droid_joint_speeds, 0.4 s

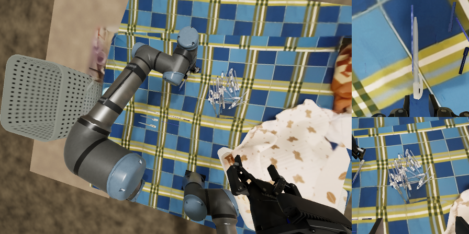R joints -72 -52 -111 -78 80 17, 370 -318 438, 51 -2 -86, -3 -100 0, 88. L joints -103 -134 -69 -67 90 -173, 708 -46 57, 0 0 -100, 34 94 0, 27. Camera 465 -113 781, -7 11 -99, 23 -97 -12

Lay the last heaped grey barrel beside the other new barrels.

[0.00, 0.00, 0.00, 0.00, 0.00, 0.00, 0.00, 0.00, -0.07, -0.06, 0.12, 0.00, 0.00, 0.69]
